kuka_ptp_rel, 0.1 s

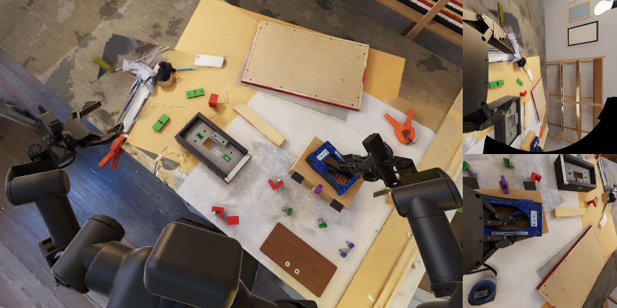R joints 66 -111 -56 -91 -57 30 46, 530 -342 87, 25 44 -86, 87 -50 0, 20. L joints 18 20 59 -138 24 52 -60, 376 444 211, 91 -34 -26, -36 -93 -3, 108. Camera 158 -38 957, 27 9 -96, 36 -93 1

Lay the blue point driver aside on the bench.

R: PTP_REL {A1 -1.60, A2 0.21, A3 -0.34, A4 -0.59, A5 0.26, A6 1.82, A7 1.18}
R: GRIP(0.0)
